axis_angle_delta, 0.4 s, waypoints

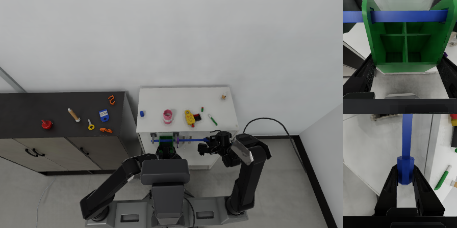R 328 -233 -16, 67 30 -68, 71 -1 70, 22. L 301 1 -56, 86 -2 -51, -3 -100 -1, 80. Camera -81 -7 958, 52 -3 -86, -4 -100 1

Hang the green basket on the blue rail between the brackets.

right position: 0.1 1.3 -0.1; rotation: -0.37 0.90 0.22 1.0; gripper: 0.0
left rotation: -0.87 0.48 -0.10 0.9; gripper: 3.9
